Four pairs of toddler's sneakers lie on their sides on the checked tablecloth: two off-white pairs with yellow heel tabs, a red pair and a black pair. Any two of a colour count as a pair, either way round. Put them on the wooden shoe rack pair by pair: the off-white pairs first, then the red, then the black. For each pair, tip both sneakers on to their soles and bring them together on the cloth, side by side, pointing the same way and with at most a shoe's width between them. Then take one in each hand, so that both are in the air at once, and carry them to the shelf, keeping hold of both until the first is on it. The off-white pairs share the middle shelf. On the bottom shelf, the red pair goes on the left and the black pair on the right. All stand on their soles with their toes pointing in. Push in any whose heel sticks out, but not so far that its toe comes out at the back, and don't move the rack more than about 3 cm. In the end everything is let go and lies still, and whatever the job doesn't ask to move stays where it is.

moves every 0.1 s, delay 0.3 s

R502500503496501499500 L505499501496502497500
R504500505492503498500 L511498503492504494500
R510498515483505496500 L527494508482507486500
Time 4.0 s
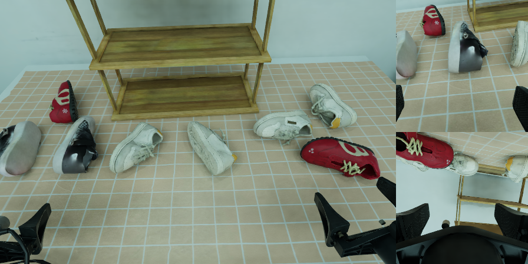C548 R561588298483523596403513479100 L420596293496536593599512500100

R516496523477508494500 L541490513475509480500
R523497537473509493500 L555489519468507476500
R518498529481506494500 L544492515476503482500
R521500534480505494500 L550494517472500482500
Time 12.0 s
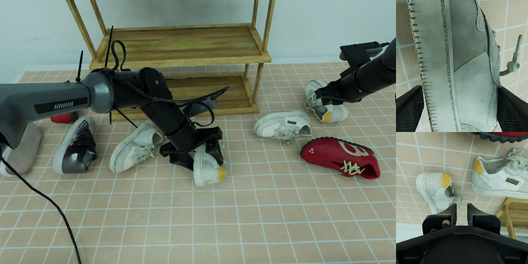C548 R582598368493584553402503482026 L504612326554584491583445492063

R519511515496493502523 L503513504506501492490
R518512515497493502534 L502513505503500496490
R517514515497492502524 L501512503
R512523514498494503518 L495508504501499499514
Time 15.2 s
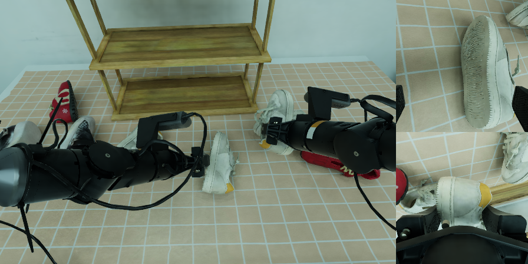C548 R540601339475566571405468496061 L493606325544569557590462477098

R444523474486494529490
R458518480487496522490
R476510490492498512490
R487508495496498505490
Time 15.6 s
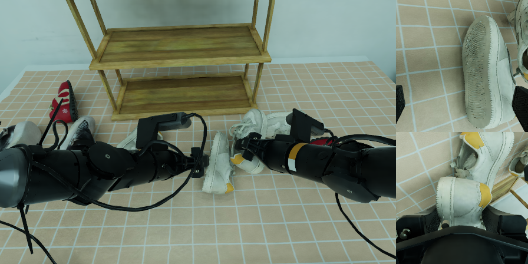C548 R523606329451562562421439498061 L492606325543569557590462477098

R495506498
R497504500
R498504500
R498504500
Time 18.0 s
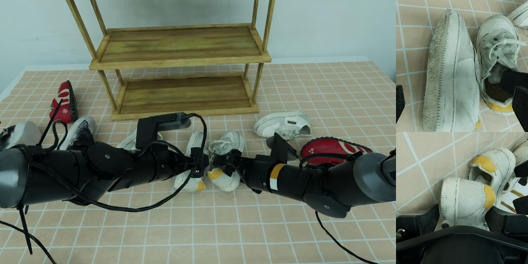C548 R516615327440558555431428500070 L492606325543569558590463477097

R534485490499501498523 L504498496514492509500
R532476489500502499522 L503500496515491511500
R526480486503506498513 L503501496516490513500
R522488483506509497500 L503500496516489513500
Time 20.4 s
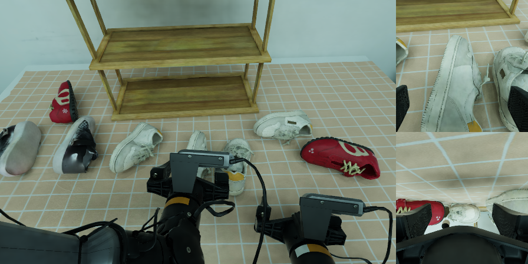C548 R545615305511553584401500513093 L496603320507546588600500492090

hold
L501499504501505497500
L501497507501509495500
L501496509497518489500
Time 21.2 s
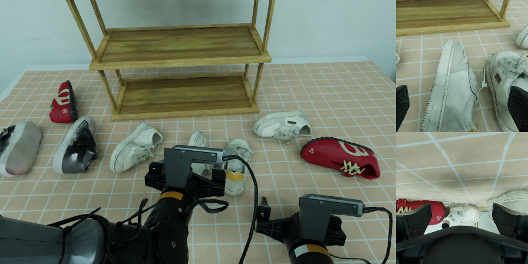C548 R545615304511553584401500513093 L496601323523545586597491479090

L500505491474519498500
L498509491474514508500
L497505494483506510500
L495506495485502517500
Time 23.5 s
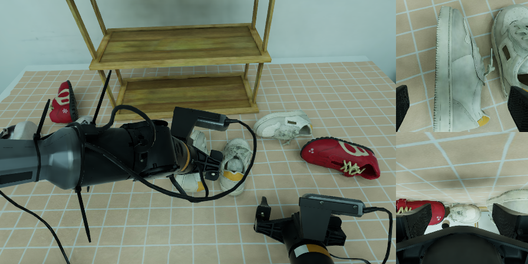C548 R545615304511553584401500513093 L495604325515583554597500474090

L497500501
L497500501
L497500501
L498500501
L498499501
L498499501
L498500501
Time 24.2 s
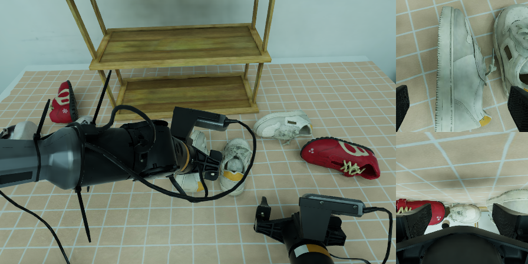C548 R545615304511553584401500513093 L495604325514583554597501474090

L498500501
L498500501
L498500501
L498500501
L498500501
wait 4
L500505501
L501510501
L502521504
L504531507
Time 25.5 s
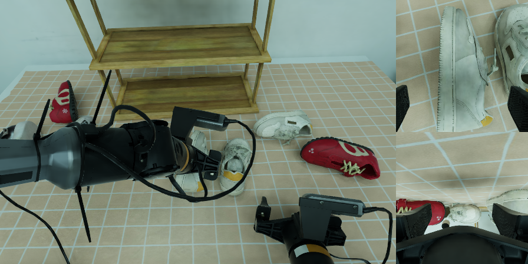C548 R545615304511553584401500513093 L494605325513583555597501475090

L504535508500501499500
L503533507
L502522504500501498491
L502514502500501498491
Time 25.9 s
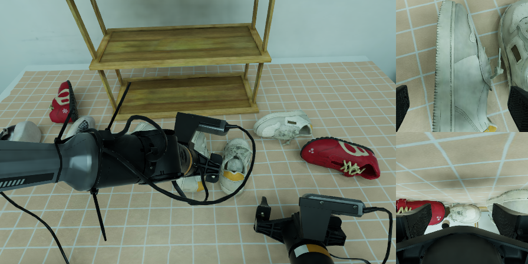C548 R545615304511553584401500513093 L495612327512583555597502475090

L502507500500501499460
L501504499500501499460
L500503498499501500460
L499502498499501500460
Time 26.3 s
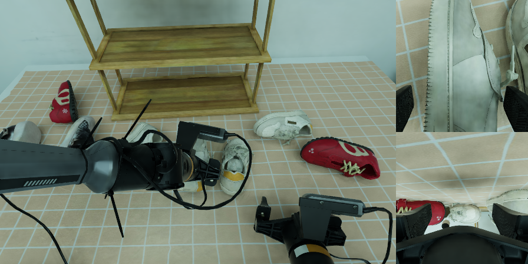C548 R545615304511553584401500513093 L496617329513582556597501475068

L499495498500501500460
L499487499500500500460
L501477498499499494490
L503468499499499486490
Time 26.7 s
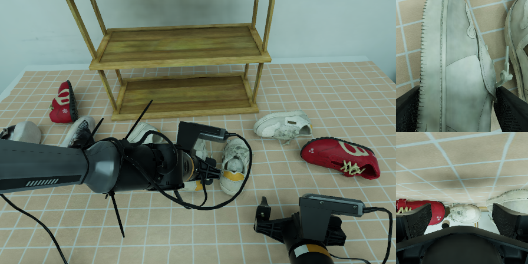C548 R545615304511553584401500513093 L496617329514582556597501475063

L508470500498498472490
L511478500497497460490
L514488498494497453490
L516491497492497450490
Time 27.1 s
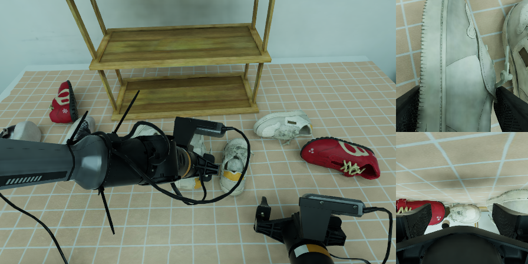C548 R545615304511553584401500513093 L495611329520581555597491477063

L517488497493499458490
L516485498494500467490
L512487498497501480490
L509491497499502489490
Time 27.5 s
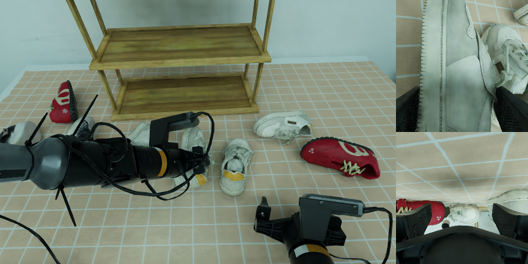C548 R545615304511553584401500513093 L497612329552567552583447486063

L506493497501502494490
L504494498501502496490
L504494498501502497490
L504494498501502497490
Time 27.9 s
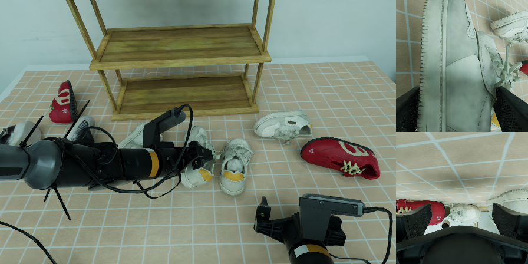C548 R545615304511553584401500513093 L500610329562561550575435488063

L504494498502501497490
L504494499502501497490
L504494499502501497490
L504494499501501497490
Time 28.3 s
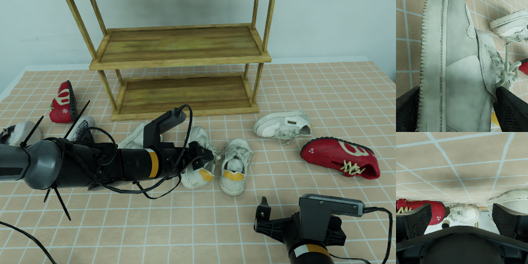C548 R545616304511553584401500513093 L500610329562561550575435487063

L504494499501501497490
L504493498501501497490
L504494498501501497490
L505497499501501495490
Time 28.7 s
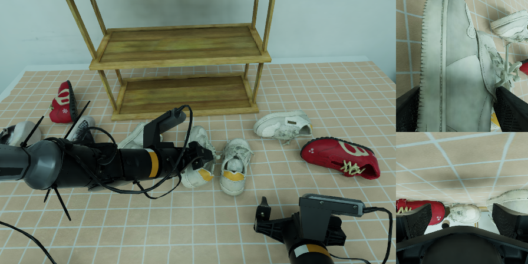C548 R545616304511553584401500513093 L500610329562561550575435487063

L505500498500502494490
L506508499500502494490
L505514499500501494490
L504514500501501495490
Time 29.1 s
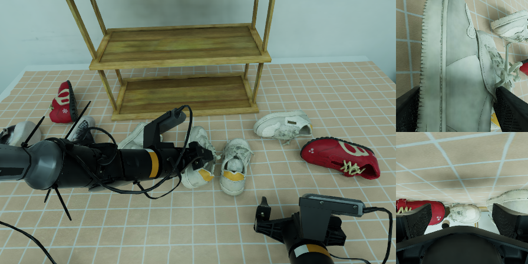C548 R545616304511553584401500513093 L500611329562560550574434487063

L503512500502500496490
L497512500501500498514
L492513499
L484513499499500501507
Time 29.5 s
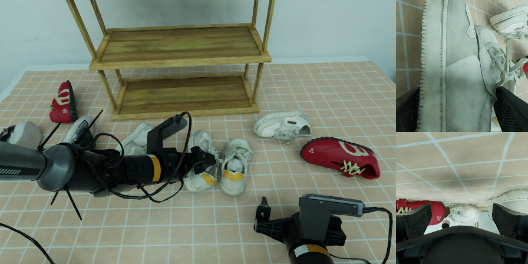C548 R545616304511553584401500513093 L502614329566556549570430485063

L478509500
L475500503500500498504
L473497503
L469492502
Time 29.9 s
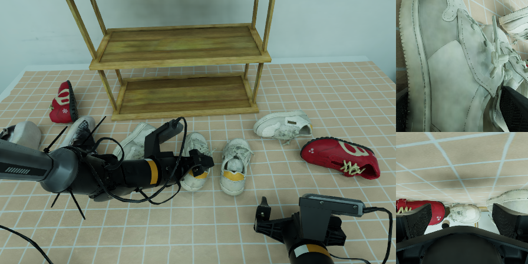C548 R545616304511553584401500513093 L498618330565558550571431488073

L467487501
L470479496501501499521
L473473491502501499521
L485477483507500500511
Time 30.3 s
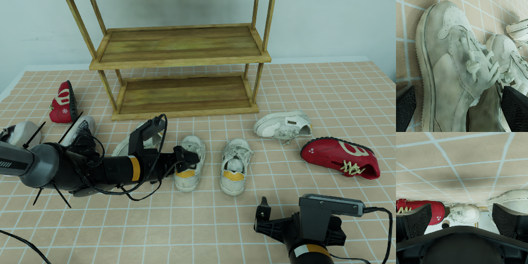C548 R545616304511553584401500513093 L488617332565557550571430487078

L495484477510499501500
L503495475513498504500
L506500477515496505500
L507504481517495508500
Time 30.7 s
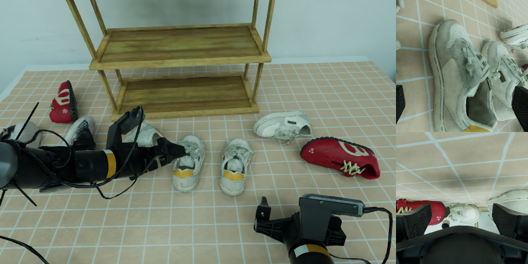C548 R545616304511553584401500513093 L482610328565555552571431484098

L506503484518494510500
L507503486520493513495
L506506487519492517495
L503509488519490522495
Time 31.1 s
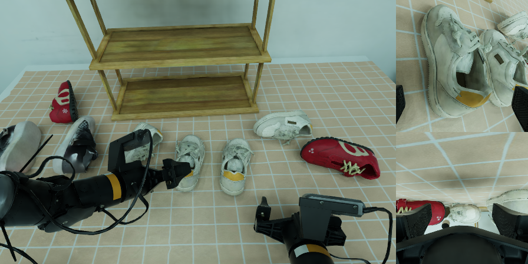C548 R545616304511553584401500513093 L486611320559552562577441475098

L501510489519488525500
L500510490519486527500
L499509491518484529500
L495507492514485525500
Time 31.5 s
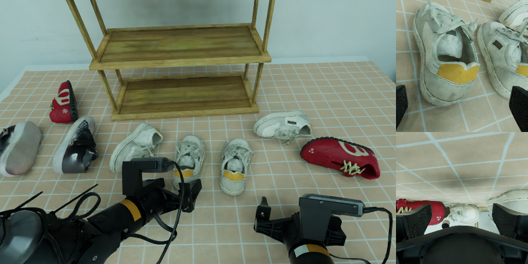C548 R545616304511553584401500513093 L490615315544551574589465471092

L492506493510487521500
L491502496506491512500
L493499499504495506500
L493497501503497503500
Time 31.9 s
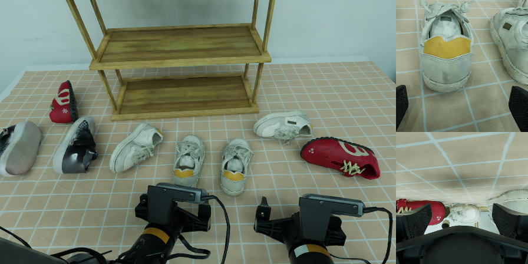C548 R545616304511553584401500513093 L492619311520548586598495480092

L495497502503498502500
L495496502502498501500
L496496502
L496497502
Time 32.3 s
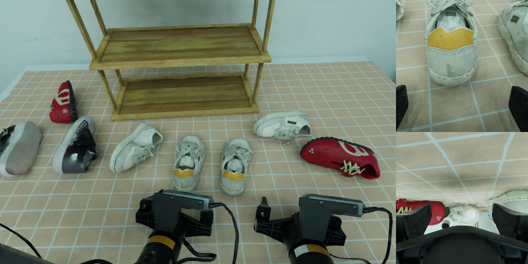C548 R545616304511553584401500513093 L491619311515548587599499483092

L496496501
L495496501502499501500
L495497502502499501500
L496497502502499501500
L495497501502499502500
L495497501502499502500
L495497509505498501500
L495498517507498500500
L497500531508498500500
L499501541509499499500
L502501541507499499500
L503500538505500499500
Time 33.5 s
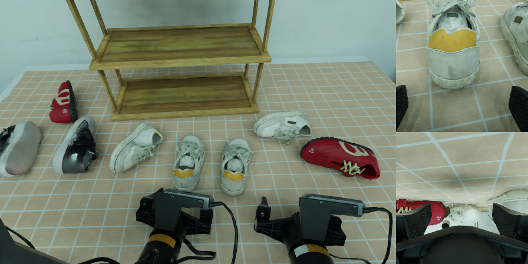C548 R545616304511553584401500513093 L490620314514545588599500484092

L503498527504500500500
L502498518
L500499508501500501460
L499499504501500501460
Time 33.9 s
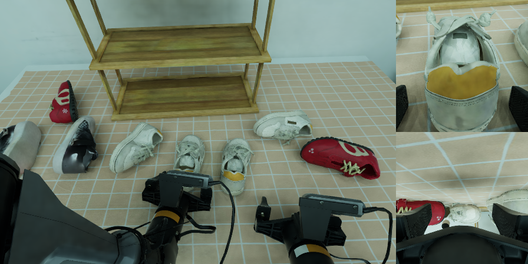C548 R545616304511553584401500513093 L491621327514540590599500485092

L498499501501500501460
L498498501501500501460
L498493501501499501460
L498488501501499501460
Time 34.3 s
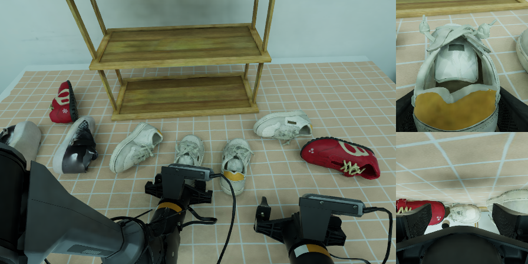C548 R545616304511553584401500513093 L492621329514540591599500485059

R496498501 L495472501
R492497502502499500500 L493455502
R482494504503498500500 L478441502
R474490507505497500500 L463437502502498501490
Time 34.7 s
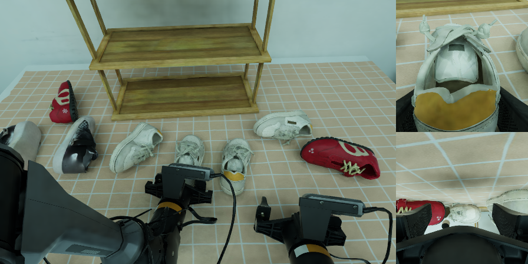C548 R545615304511553584401499514093 L492620328515542590599500484059

R462484514508497499500 L447439505503496501490
R455480518509497498500 L440442509504495501490
R453482528509499497500 L445446513505493500490
R455486535508501497500 L453449516505493500490
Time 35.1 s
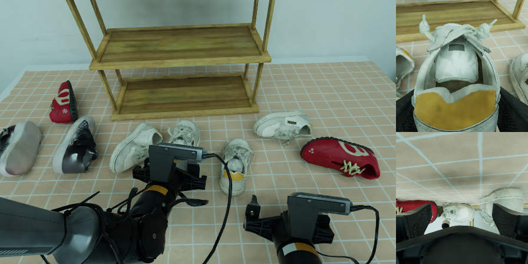C548 R537614306508550586401497511093 L485601329515541590599499484059

R470500540507502496500 L462454516505493500490
R482512540506502496500 L469457515505494500490
R494521534505501497500 L473457515506495500490
R500524528505501499500 L474457515506495500490
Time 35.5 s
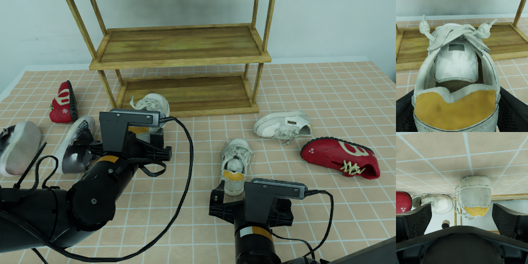C548 R521611315509544589401498512093 L469586333509538592600499490059

R501518520504500500500 L475457516506495500490
R501511515504500500500 L474457516506495500490
R499501510503500500460 L475458518505495500490
R499496507503500500460 L476459518505495500490
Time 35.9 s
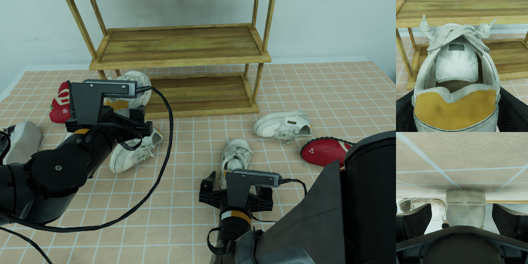C548 R520621324512542590401501513093 L461575338505534594600500495059

R500494505503500501460 L480466518505496500490
R501494504503500500460 L484471517504497500490
R501490504503500500460 L490480512503498500490
R501486504502500499460 L494486508
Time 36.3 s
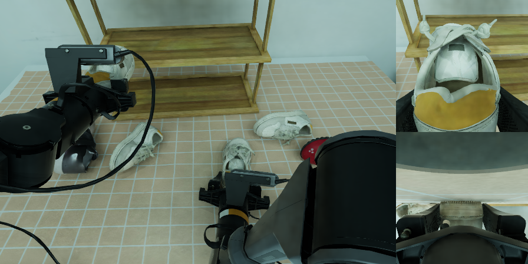C548 R520622325512541590401500513060 L454564344500530595600501500059

R501472504 L496493504
R501459504 L498496502
R502457503503501501490 L498496501
R503462503503501501490 L498495500
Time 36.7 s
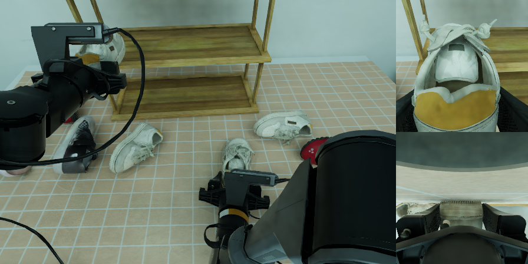C548 R520621325512542590401502512060 L452560347499528596600501501059

R502474503 L498494500
R502483503 L498494500
R501488503 L498494501
R501489503 L498494501
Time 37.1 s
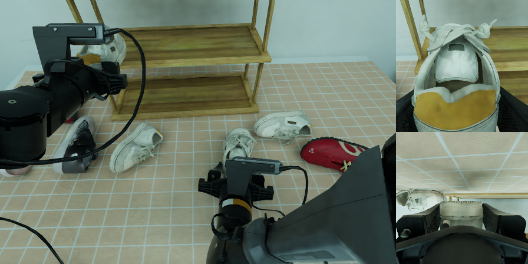C548 R520611325512541590401501512060 L452560347499528596600501501059

R500489503 L498494500
R500489503 L498495500
R500489503 L497495500
R500489503 L497495501
R500489504503500501490 L497495500
R500491503 L498495500
R501494503 L498495500
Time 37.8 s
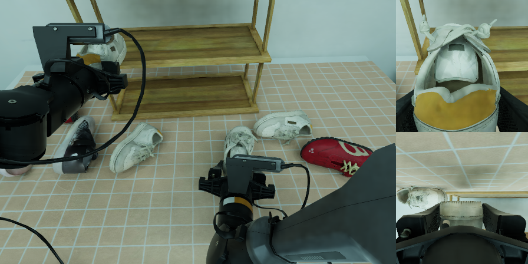C548 R520611325512541590401501512060 L452560348499528596600501501059

R501494503 L498495500
R501494502 L497495500
R501494502 L497495500
R500494502 L497495500
R500494502 L497495500
R501494502 L497495500
R501494502 L498495500
R500494502 L498495500
R501495502 L498495500
R501495502 L497495500
R499491505503496502490 L497494510
R498486507503493503490 L497493520
R494479512504483509490 L497494543
R491475514503475513490 L498495561
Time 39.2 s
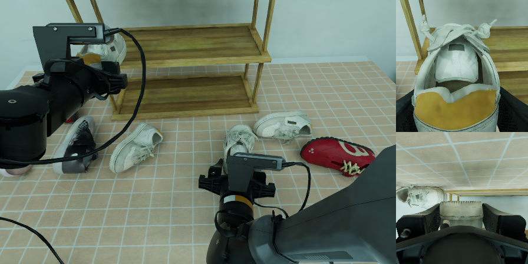C548 R520609326511540591401500512060 L452560348499528596600501501059

R485470514502470519490 L497499573
R479466512500469522490 L497504576502501500490
R474461510498470520490 L497509569
R472458508496471517490 L497513562
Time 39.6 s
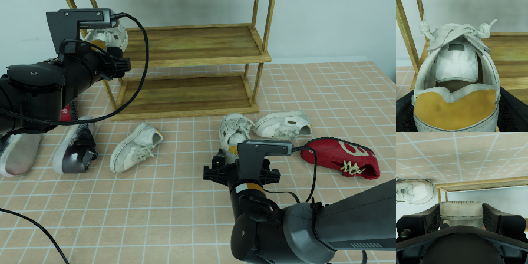C548 R518602330487538591401487492060 L450561366498529596600501502059

R470455506495473509490 L498514550501500500490
R469451507495476504490 L497513542500500500490
R470449509496482495490 L497512529498500500490
R474450510498487489490 L497511520497500500490
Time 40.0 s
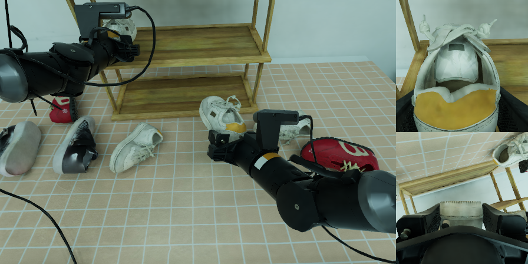C548 R510590334452537580414464465060 L449568387499530595600501501059

R480452514499495483490 L498508510497499500490
R489468510502501488490 L498504505
R489470511504506486490 L498504502498499500490
R489474512508511488490 L498505501499499500517
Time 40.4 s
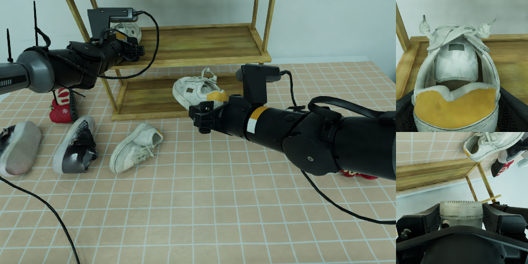C548 R501575338443545569418469453060 L449574395499533594600502500059

R489470517513516487490 L498504501499500500517
R492473519516516490490 L499503497499500499515
R495479518516515493490 L499502493
R496486518516514495490 L499499480
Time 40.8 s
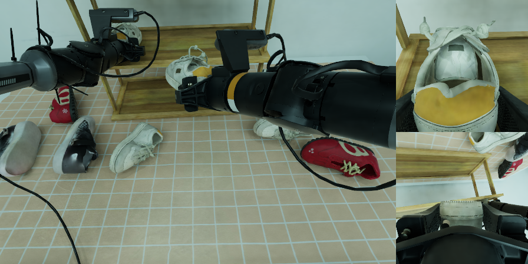C548 R497566341456547576411484458060 L448574396499534594600501501074

R497487518517513495490 L499496467
R495487523516511496490 L493489453
R492487526515509498490 L489484444501501499500
R487488532510506499490 L473482441499504498506
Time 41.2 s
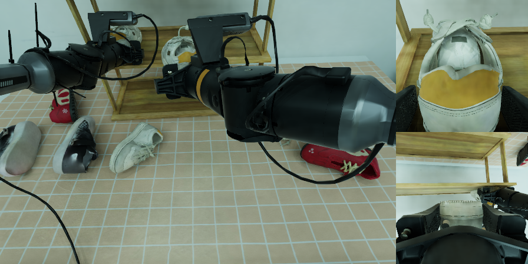C548 R493562346469537588405496468060 L448575391499536593600501501075

R485490537507504499490 L461481441498506498506
R481491545506503499490 L450485443491505499509
R479493551505502500490 L453490449489504499507
R486496536504501500490 L464497461487501501500
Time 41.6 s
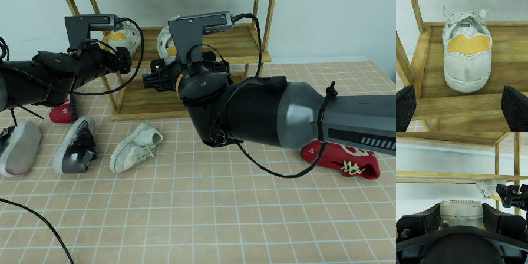C548 R487561354473528592404500472060 L442569373504536593600499496080

R484499542503500500490 L469501467487497502500
R481500552504500500490 L467503469486493503500
R482504563504500500490 L474500477491494503500
R487511564 L484496487496495501500
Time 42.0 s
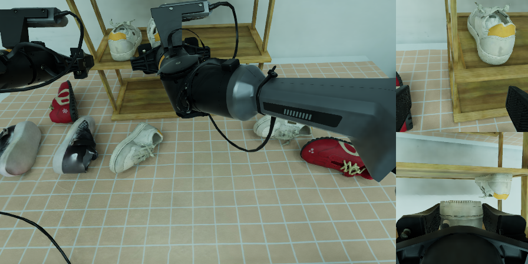C548 R480561367474525593404500473060 L428566359506547588600498494086

R493516556 L494495495
R497517547499501499490 L498495498
R499516534498501499490 L499495498
R499515524497500499490 L500495499
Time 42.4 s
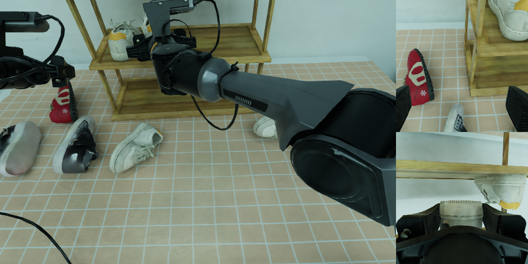C548 R473566388473523594404501472060 L422567353500555584600501500086

R499511514497500499490 L500495499
R499508508497500499490 L500496499
R500503504498500499514 L500496499
R502503502498501499507 L501496499
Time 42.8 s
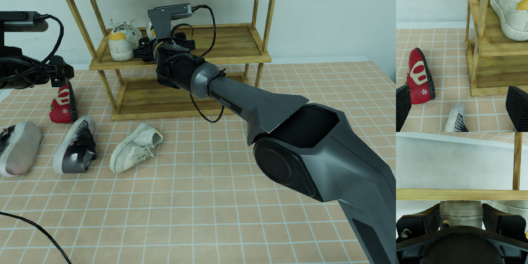C548 R473574397475527593404501473060 L421566353499555584600501500086

R504502500499501499516 L501496499
R506503498499502499508 L500496499
R509502486499502499506 L500496499
R511498475 L500496499
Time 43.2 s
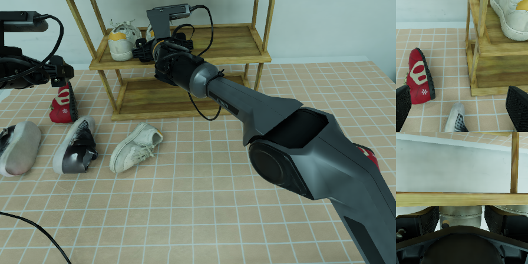C548 R472573397473528592404501472071 L421566353499555584600501500086

R513492462500501499500 L500496499
R512489453501500498500 L500496499
R511490458501499497500 L501496499
R511493467500500495500 L501496499
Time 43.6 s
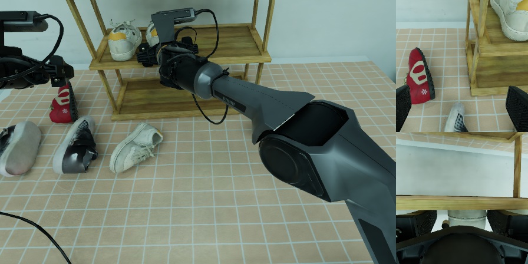C548 R476574392476531592403502474077 L421566353499555584600501500086

R507496482500500496500 L500498499
R507499492500501497500 L500498500
R506500498
R506501499
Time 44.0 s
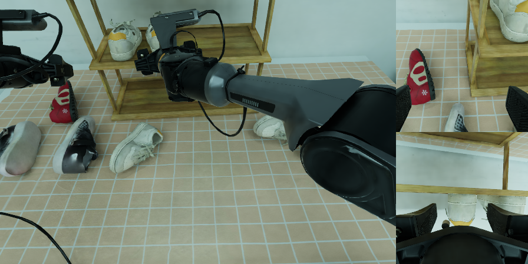C548 R478571380473531591404504471077 L421566353499554584600501500086

R505500499
R505500499
R505500499
R505500500
